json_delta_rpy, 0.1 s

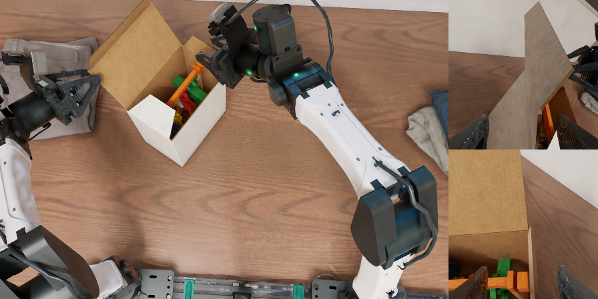R 458 97 250, 43 77 -48, 84 -54 -12, 49. L 370 314 278, 72 -66 -22, -48 -70 53, 49. Camera 48 39 921, 29 2 -96, 6 -100 0

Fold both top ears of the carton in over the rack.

{"right": {"position": {"x": -0.6, "y": 0.4, "z": 0.9}, "rotation": {"roll": -0.1, "pitch": -0.4, "yaw": -0.1}, "grip": 0.53}, "left": {"position": {"x": 1.9, "y": -1.9, "z": -0.5}, "rotation": {"roll": 0.1, "pitch": -0.1, "yaw": -0.1}, "grip": 0.53}}
